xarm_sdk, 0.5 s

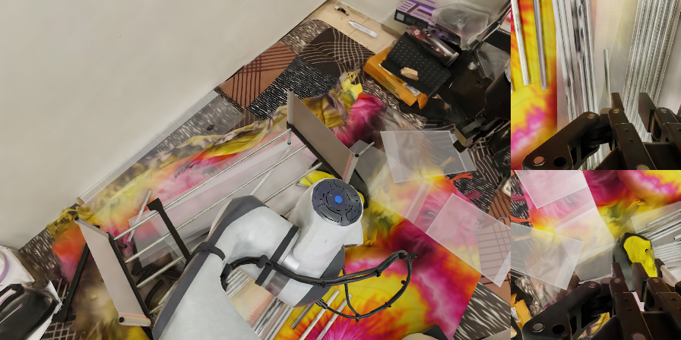R 347 -467 381, -1 -1 -100, 2 100 -1, 16. L 352 -142 153, 6 2 -100, 93 36 6, 22. Camera 242 11 890, 40 -20 -90, -44 -90 0
right.set_servo_cartesian([346.5, -466.6, 381.0, -179.6, -0.5, 179.1])
right.set_gripper_position(150)
left.set_servo_cartesian([352.4, -142.0, 152.6, 176.4, -0.1, 111.2])
left.set_gripper_position(208)

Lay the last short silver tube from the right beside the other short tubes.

right.set_servo_cartesian([346.5, -466.7, 381.0, -179.6, -0.5, 179.1])
right.set_gripper_position(152)
left.set_servo_cartesian([337.5, -141.3, 102.8, 174.8, 0.0, 114.6])
left.set_gripper_position(212)
